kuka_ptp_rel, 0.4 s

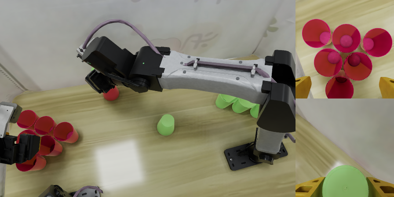R joints 57 113 98 -31 14 15, 325 120 181, 56 43 -71, 60 -80 -1, 44. L joints 31 59 57 -74 20 52, 190 356 174, 38 -18 -91, -41 -91 1, 77. Camera -5 61 713, 37 -10 -92, -25 -97 0

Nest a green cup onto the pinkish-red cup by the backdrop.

R: PTP_REL {A1 -0.04, A2 0.02, A3 0.06, A4 -0.08, A5 0.01, A6 0.00}
R: GRIP(34.3)
L: PTP_REL {A1 -0.18, A2 0.21, A3 0.24, A4 -0.12, A5 -0.28, A6 -0.08}
L: GRIP(78.2)
